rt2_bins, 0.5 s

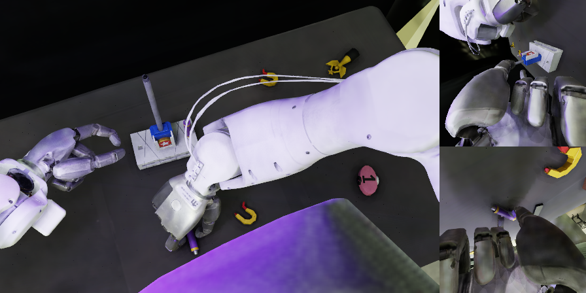R 327 33 11, -26 1 -97, -6 -100 1, 19, tips -28 -82 198, -24 -107 195, -14 -76 99, 6 -79 90, 22 -88 79. L 498 98 139, -18 -87 -45, 86 9 -50, 23, tips -44 80 195, -40 110 194, -18 73 100, 1 74 93, 22 80 85. Camera 187 29 789, 35 -14 -93, -37 -93 0

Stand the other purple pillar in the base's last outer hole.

0 128 128 125 128 128 128 205 128 128 128 128 128 128 128 128 128 128 128 128 128 128 128 128 128 128 128 128 128 187 128 128 128 128 128 128 128 128 128 128 128 128 128 128 128
